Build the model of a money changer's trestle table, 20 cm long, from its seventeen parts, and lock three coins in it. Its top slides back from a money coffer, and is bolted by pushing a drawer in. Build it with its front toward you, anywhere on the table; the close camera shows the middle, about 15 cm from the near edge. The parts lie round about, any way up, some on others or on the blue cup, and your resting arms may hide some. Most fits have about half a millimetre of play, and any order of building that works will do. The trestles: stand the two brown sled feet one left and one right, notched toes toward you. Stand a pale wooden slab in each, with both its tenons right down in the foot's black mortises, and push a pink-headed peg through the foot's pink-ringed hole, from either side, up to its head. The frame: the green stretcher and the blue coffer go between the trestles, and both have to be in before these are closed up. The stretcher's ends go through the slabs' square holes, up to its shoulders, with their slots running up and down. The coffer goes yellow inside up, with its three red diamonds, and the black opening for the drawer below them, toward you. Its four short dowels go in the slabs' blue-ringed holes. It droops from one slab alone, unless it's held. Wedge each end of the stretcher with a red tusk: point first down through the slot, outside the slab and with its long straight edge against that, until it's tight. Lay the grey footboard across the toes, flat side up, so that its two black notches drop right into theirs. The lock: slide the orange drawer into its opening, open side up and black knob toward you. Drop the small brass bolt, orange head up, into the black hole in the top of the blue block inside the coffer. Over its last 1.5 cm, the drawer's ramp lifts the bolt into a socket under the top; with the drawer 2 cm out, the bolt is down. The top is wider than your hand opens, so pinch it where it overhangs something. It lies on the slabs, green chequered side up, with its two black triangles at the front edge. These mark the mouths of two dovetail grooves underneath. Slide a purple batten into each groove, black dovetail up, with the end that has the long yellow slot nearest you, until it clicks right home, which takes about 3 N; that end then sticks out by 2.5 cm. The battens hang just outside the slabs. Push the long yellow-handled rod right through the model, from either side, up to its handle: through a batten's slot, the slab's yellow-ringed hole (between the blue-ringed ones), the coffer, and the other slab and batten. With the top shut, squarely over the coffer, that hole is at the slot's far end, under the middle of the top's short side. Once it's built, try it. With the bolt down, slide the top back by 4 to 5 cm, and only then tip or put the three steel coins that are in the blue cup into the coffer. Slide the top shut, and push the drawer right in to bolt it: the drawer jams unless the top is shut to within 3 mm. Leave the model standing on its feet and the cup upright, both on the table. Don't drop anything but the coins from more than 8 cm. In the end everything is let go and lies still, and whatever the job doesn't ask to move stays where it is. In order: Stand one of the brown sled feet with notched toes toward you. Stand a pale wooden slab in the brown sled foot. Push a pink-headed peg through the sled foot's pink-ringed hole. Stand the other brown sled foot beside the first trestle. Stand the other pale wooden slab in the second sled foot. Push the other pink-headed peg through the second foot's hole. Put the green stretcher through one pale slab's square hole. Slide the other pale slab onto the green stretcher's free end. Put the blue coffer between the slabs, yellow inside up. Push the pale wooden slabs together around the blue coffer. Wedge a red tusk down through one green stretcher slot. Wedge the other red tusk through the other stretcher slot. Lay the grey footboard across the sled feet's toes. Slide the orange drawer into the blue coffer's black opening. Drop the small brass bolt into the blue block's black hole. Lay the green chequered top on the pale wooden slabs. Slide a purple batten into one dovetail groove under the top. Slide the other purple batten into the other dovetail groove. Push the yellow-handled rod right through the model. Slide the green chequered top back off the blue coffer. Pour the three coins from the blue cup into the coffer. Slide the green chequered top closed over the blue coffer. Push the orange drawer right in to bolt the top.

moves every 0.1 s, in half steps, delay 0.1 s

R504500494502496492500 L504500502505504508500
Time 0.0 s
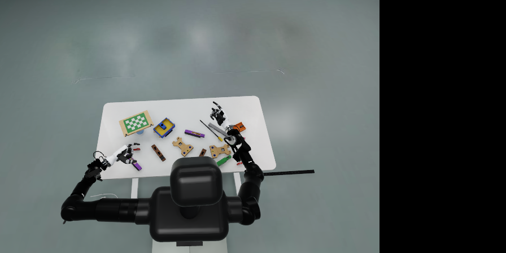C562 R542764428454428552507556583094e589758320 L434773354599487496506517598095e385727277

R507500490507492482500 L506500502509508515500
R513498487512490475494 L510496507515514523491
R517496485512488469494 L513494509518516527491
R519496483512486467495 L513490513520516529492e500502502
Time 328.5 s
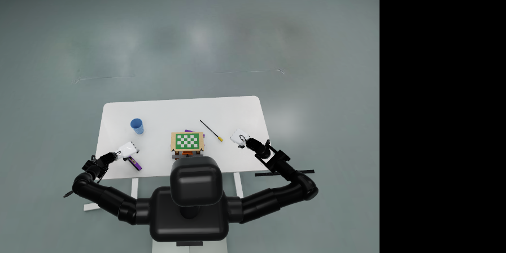C562 R577784372486599489442501582030e621709294 L415817366519598495577488562039e391725301

L472506506503510516500
L471506508503510516500e498510496
L477504509503508512500e498514492
L480510495500502506500
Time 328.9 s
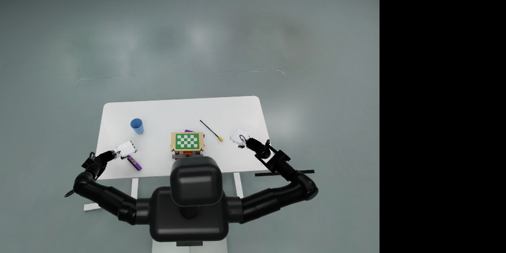C562 R577784372486599489442501582030e621709294 L410818368508600497583496556039e391726301

L484508495500502506500
L488502503502504506500
L488502505502504506500
L488502505502504506500
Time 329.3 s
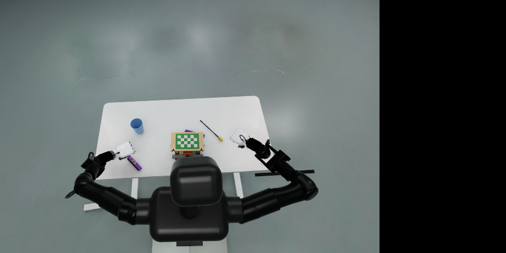C562 R577784372486599489442501582030e621709294 L407819367503600496584499554039e391727301

L488500503502504506500
L488500503502504506500
L492500503e498510492
L496498504e497510492
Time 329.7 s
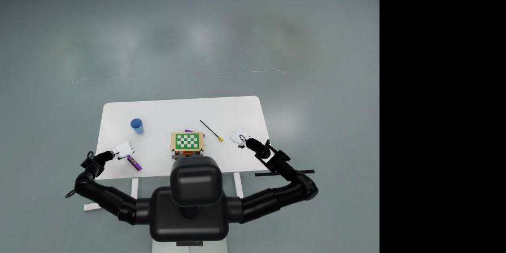C562 R577784372486599489442501582030e621709294 L406819368500600498586501552039e391727301

L495508492
L496504496
hold
hold
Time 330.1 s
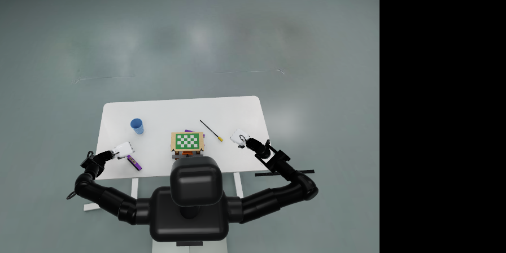C562 R577784372486599489442501582030e621709294 L405820367500600497585502552039e391728301

L496508500
L496514500
L498518498502502500500
L500516498
L498514498
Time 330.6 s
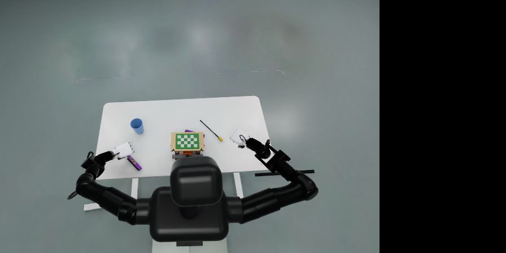C562 R577784372486599489442501582030e621709294 L405822367499600498586502551039e392730301

L500512500
L500514500
L500514500
L500508498
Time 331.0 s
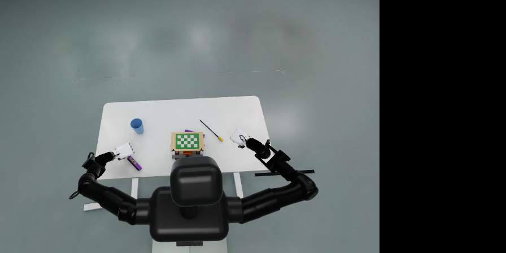C562 R577784372486599489442501582030e621709294 L404825368499600498586502551039e392732302

L500504498500500500464e498508492
L500500500500500500464e497506492
L498504494498498500487
L498502498500500500487
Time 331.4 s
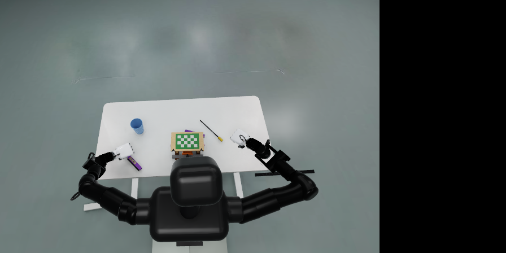C562 R577784372486599489442501582030e621709294 L405825368499600498586502552017e392733301

L498502498500500500487
hold
hold
hold
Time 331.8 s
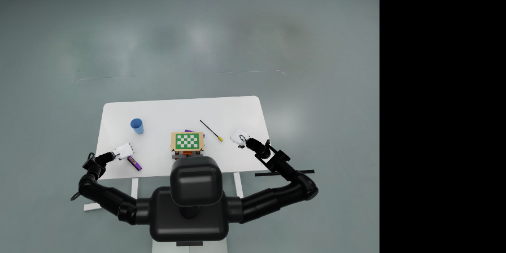C562 R577784372486599489442501582030e620709295 L405825368499600498586501551017e392732301

hold
R472500502502496498500 L500490496
R446498505506492498500 L500476496
R424496505508488498500 L506470492494494498490
R423498507510488499500 L513474489490488497490
R421498507510488501500 L517476485490488495490
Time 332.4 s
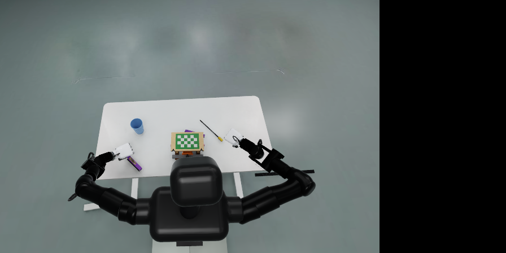C562 R564783373489599494438497578030e619710300 L406822365500600493583504555017e391729299

R452500503504492500500 L510482493496494496490
R452500501504492500500 L511488487494492496490
R439498506508492502500 L521488479488486493490
R424498505508488502500 L526486474484484493490
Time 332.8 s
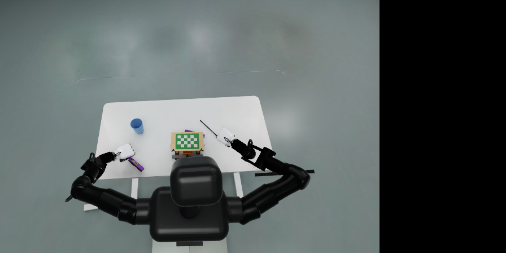C562 R553783375488599499433493574030e616711306 L410819361505599486579504561017e389726297

R450500503504492502500 L515490485490490497490
R450500503504492502500 L515490485492490496490
R438500506508492504500 L521490479488484493490
R424500505508490504500 L526488474484482493490
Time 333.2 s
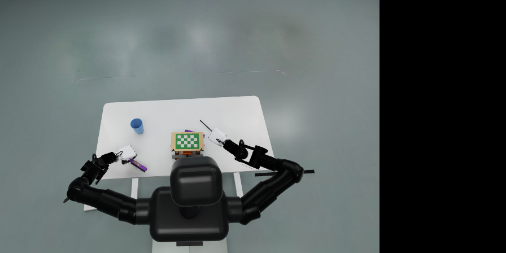C562 R542783376486599503430488570030e612712312 L414818356511597478573508568017e388723294

R452500501504492502500 L517490485490490495490
R452500503504492504500 L517490487492490496490
R439498508506492506500 L521490481488486493490
R425498507507490508500 L528488476484484493490
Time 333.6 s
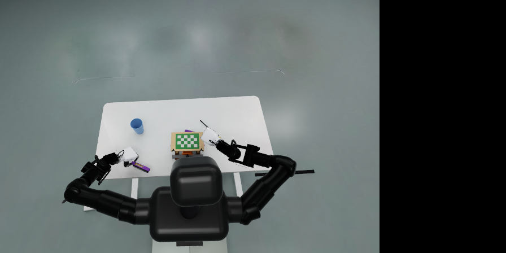C562 R530783377483598505426484565030e607715319 L419817351517594470567511574017e387721293

R454500505506494504500 L517490489490490495490
R452500503504494506500 L519488489492490496490
R437498508505494508500 L521488483488484493490
R425498507505492508500 L527488478486484493490
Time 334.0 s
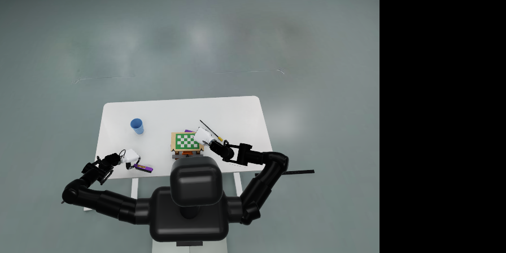C562 R519783378478597508424477561030e601718324 L423815347524590463559516579017e387719292

R452500503504494506500 L517490489492490496490
R452500505503494508500e477524517 L517490489490490495490
R439500508503494510500 L521490485486484493490
R426500505503494512500 L527488482486484493490
